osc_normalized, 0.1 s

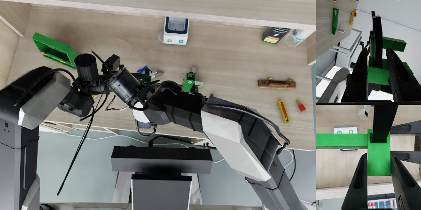R 366 38 197, 60 4 -80, 3 100 7, 26. L 394 45 164, 20 -96 -17, 32 -10 94, 22. Camera 152 -2 830, 23 0 -97, 2 -100 0

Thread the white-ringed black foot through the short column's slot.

[0.000, 0.025, -0.055, -0.008, -0.026, -0.006, 1.00, 0.002, 0.061, 0.011, 0.009, 0.002, 0.010, 0.57]
